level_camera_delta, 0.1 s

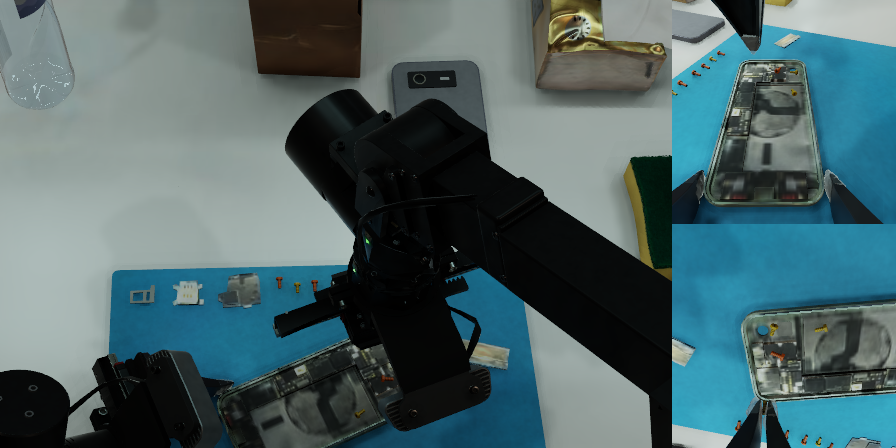R 54 816 344, 0 100 0, -94 0 -35, 4. L -55 848 271, 83 41 38, 42 0 -91, 73. Camera 860, 2 88 47, 100 -2 0

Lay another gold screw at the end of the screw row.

R501500501499501500496 L500500500500500500488
